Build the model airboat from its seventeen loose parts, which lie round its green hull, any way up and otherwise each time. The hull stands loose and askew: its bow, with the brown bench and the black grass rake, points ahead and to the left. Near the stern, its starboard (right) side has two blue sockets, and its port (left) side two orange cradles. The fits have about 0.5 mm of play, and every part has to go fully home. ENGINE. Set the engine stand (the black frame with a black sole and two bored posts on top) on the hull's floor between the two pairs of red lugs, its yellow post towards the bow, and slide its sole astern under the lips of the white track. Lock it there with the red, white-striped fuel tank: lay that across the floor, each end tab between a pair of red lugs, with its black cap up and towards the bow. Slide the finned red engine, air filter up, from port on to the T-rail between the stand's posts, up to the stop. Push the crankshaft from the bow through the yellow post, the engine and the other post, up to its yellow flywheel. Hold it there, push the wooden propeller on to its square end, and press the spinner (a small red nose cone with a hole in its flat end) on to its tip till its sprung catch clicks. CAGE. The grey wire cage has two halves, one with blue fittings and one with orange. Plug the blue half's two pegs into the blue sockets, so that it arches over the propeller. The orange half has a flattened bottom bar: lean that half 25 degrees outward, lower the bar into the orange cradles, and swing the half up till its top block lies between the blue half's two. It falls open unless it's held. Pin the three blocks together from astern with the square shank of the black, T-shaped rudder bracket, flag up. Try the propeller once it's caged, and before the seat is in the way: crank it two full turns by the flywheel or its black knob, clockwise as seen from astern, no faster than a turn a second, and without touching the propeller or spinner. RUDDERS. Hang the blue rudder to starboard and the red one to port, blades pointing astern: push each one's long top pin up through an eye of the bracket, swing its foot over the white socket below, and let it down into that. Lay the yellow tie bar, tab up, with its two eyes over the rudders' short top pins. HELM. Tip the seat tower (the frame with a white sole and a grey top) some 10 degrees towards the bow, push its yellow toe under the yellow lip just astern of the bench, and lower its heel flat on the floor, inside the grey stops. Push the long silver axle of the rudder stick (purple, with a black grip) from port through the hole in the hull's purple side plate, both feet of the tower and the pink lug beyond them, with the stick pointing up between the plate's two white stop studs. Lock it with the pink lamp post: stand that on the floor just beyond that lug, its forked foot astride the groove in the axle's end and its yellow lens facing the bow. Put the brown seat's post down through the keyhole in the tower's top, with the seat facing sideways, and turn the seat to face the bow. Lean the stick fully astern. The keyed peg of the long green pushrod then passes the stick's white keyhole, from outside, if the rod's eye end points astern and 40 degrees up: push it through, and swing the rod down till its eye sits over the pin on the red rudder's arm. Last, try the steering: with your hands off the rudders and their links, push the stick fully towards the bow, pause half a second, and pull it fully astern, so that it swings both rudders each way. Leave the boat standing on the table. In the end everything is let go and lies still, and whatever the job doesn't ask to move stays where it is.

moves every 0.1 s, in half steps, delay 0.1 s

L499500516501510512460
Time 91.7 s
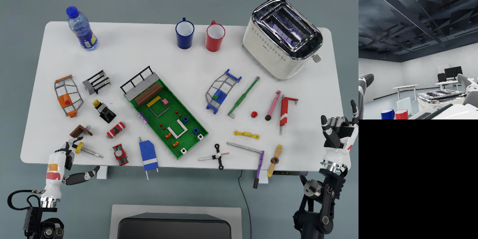C574 R622693311467449579588515546105e588709198 L432713285578541548460474588095e409698170

L499500534501518524460
L498494546503522532464
L498492548503522532484
L496492546503522532493
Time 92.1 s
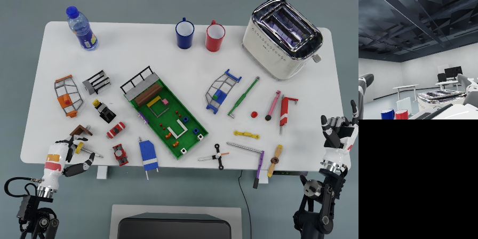C574 R622693311467449579588515546105e588709198 L432714292575555538477468592036e402698180

L498492546503524530500
L498492546503524530500
L496492548503522532500
L496490548503522532500
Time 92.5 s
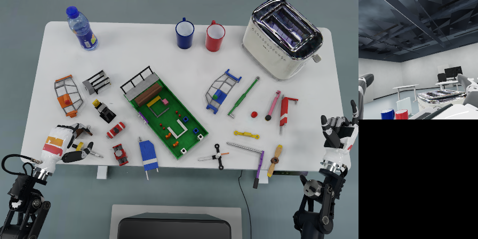C574 R622693311467449579588515546105e588709198 L432714299568568527497465594036e394696191

L496488548505522532500
L496488550505522532500
L496488550505522530500
L496484550505522530500
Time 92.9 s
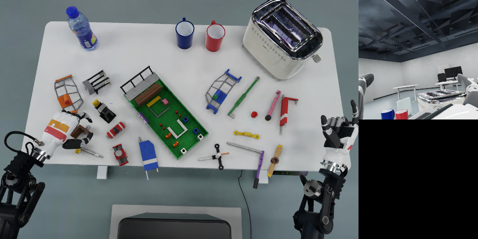C574 R622693311467449579588515546105e588709198 L432715308554583517522467592036e389690207

L496484550505522530500
L494482552505522530500
L494482554505520530500
L496480554505520530500
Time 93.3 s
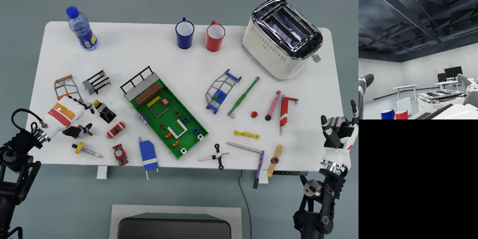C574 R622693311467449579588515546105e588709198 L432715317536593510543474586036e388685221

L498480552505522528500
L498478550505520526500
L500478544505516522500e504450556
L506482536505514516500e504452544
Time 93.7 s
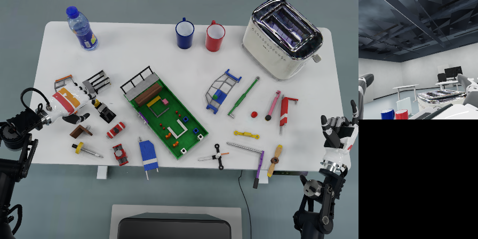C574 R622693311467449579588515546105e588709198 L433716324520598505560484578036e389679233

L493474528506506510500
L495480522506504508500
L499494514502506510500
L503494516500508508500e503468522
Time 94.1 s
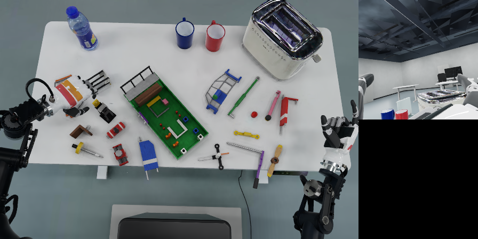C574 R622693311467449579588515546105e588709198 L431714328512599507564487575036e390673238

L505494516500508508500e503464524
L495480522506504508500
L497484520504506508500
L501496512500506506500
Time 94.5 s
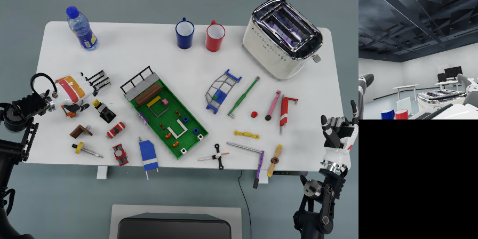C574 R622693311467449579588515546105e588709198 L431714330506600507569491572036e391669242

L504494508e502482510
L504496504e498484502
L496488506
L498492504
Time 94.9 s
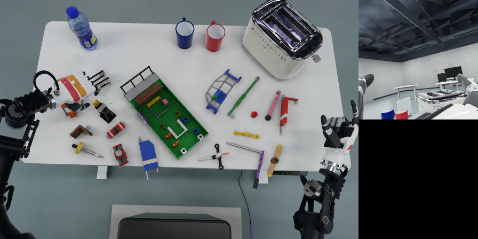C574 R622693311467449579588515546105e588709198 L432714331506600506570491571036e392667244

L498496502
hold
hold
hold
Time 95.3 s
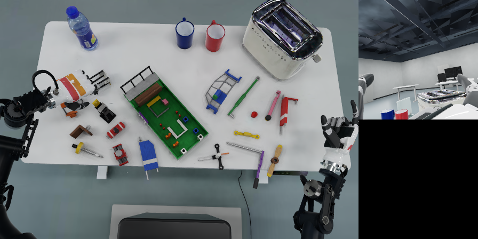C574 R622693311467449579588515546105e588709198 L432713331506600507570491571036e392667244

hold
L498516504
L498530506
L502536504
L504534500e504498506
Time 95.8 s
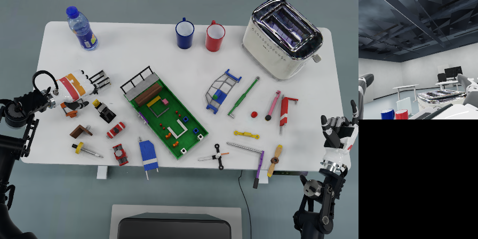C574 R622693311467449579588515546105e588709198 L431717333506600508570490571036e393668244

L504528500e502492506
L500508508
L500506508
L502514502
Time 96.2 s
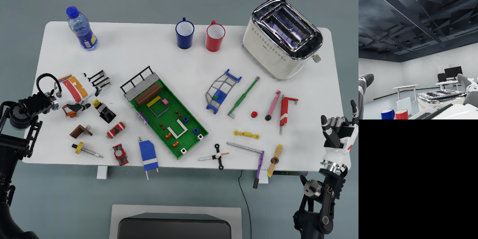C574 R622693311467449579588515546105e588709198 L431721333506600507570491571036e394668246

L504514500
L502516500
L502516500
L504512498e500492502
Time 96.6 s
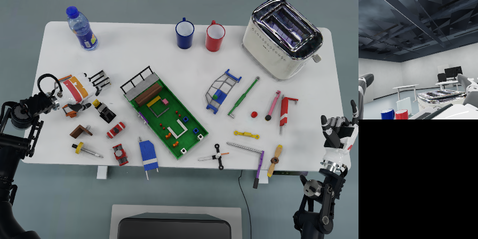C574 R622693311467449579588515546105e588709198 L431722334506600508570490571036e394668246

L504506496e498490500
L500492504
L500494504
hold
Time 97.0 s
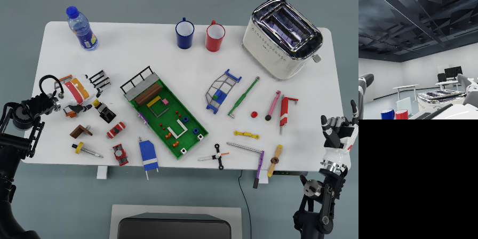C574 R622693311467449579588515546105e588709198 L431724333506600507570491571036e395668246

hold
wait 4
L502516500502498500500
L502532502
L504538498
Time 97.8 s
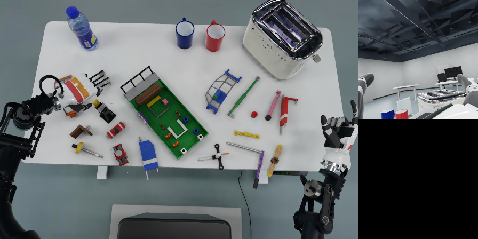C574 R622693311467449579588515546105e588709198 L431726334506599509569489571036e395669247

L502534498
L502530500
L500532498
L502520498
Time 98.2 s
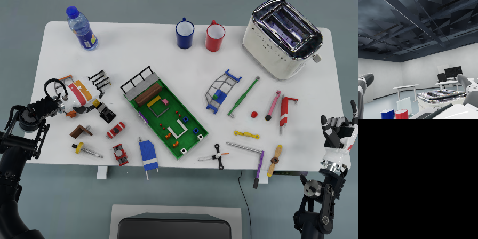C574 R622693311467449579588515546105e588709198 L432731334506599509569489571036e397671248

L502510496e502494504
L500504498500502502465e500492504
L496494504502500502465
L496494504500500500483
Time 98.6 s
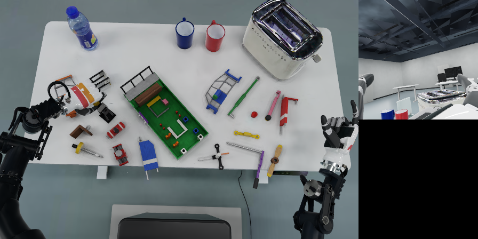C574 R622693311467449579588515546105e588709198 L432733333505600508570491571021e397671248

L496496502500500500483
L498500500500500500483
L502486500
L500474500
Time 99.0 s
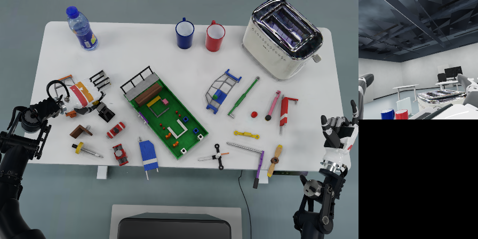C574 R622693311467449579588515546105e588709198 L432732334505600508570491571021e397671248

L498458502
L496446502
L498462502
L496484502
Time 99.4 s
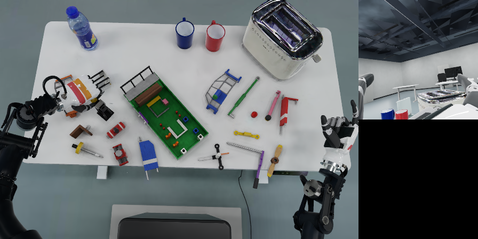C574 R622693311467449579588515546105e588709198 L432724334505600508570491571021e395667247

hold
hold
L534474499500502500490
L570448497500506498490
L584444496502508498490
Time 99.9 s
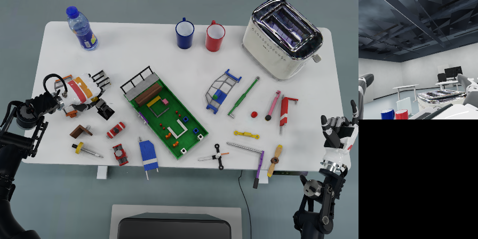C574 R622693311467449579588515546105e588709198 L439720333506600507571491570021e395666248

L574458499502506498490
L568468497500508498490
L574480497500508498490
L578488499500508498490
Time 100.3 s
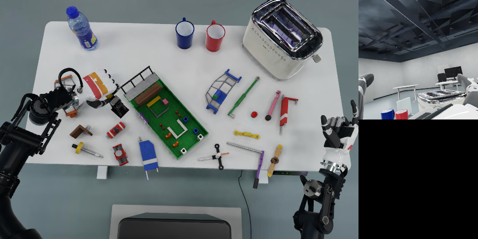C574 R622693311467449579588515546105e588709198 L452714333507600507573490567021e397664250

L580494495500508498490
L580496495500508498490
L582500494500508498490
L580500495500508500490
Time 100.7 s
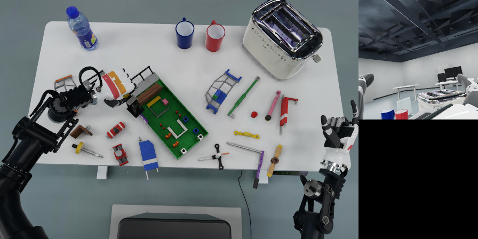C574 R622693311467449579588515546105e588709198 L466713332508599507576490564021e403665255

L580512493500510500490
L578520495500510500490
L574528495500508500490
L564530495500506500490
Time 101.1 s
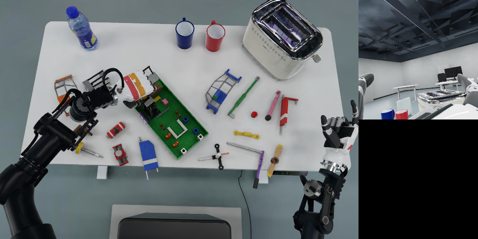C574 R622693311467449579588515546105e588709198 L479716331508599507579490561021e409667258

L554532494
L542530494498504500490
L534526495
L524520495
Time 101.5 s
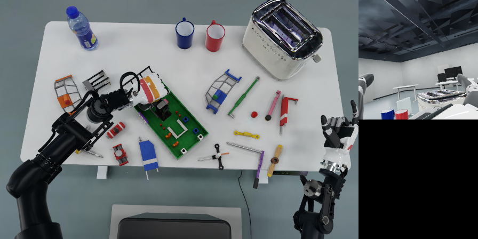C574 R622693311467449579588515546105e588709198 L488721331508599507580490559021e415670261

L516520495
L508522496
L504520496500502500490
L504518496
